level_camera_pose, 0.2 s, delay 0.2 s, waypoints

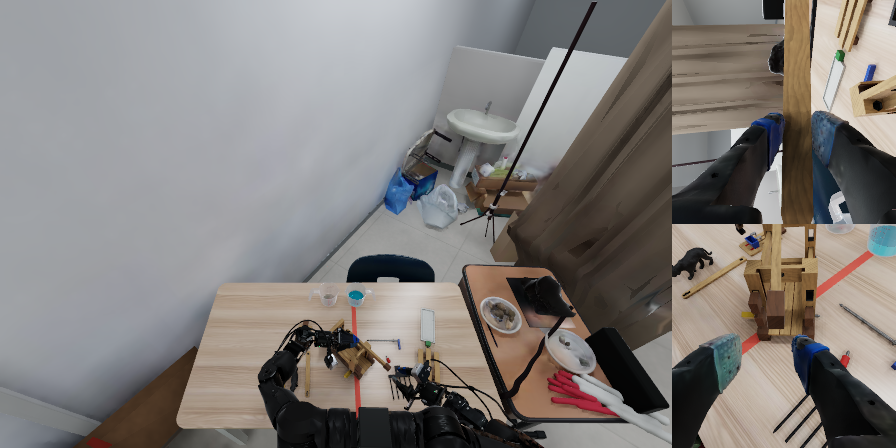R 212 1042 316, -73 39 56, 64 11 76, 31. L 82 1036 423, 98 17 -1, -17 98 0, 18. Camera 1221, 0 71 71, 100 -1 0
R553760329427539556564511576031 L521759356598517499483598500018

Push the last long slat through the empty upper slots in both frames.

R549762333427538557565511575031 L521759356598518499482598500000
